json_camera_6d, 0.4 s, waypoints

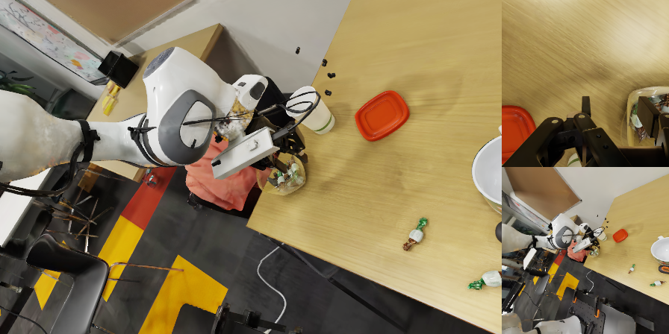R 90 -8 721, 68 45 58, -73 40 55, 50. Camera 604, -67 -45 -60
{"arm": {"position": [0.090, -0.008, 0.721], "rotation": [-0.015, 0.797, -0.604, -0.734, 0.401, 0.548], "gripper": 0.050}}

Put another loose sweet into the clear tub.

{"arm": {"position": [0.197, 0.060, 0.605], "rotation": [-0.372, 0.892, -0.257, -0.646, -0.050, 0.761], "gripper": 0.050}}
